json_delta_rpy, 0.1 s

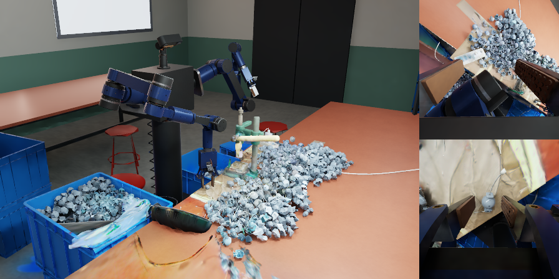R 318 -134 28, 0 -1 -100, -60 -80 0, 43. L 231 526 335, 52 1 -86, 54 -78 32, 75. Camera 1238 -1480 860, -53 78 -34, 83 56 0

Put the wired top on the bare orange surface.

{"right": {"position": {"x": -0.2, "y": -0.2, "z": -1.3}, "rotation": {"roll": 0.0, "pitch": 0.4, "yaw": -0.2}, "grip": 0.00}}
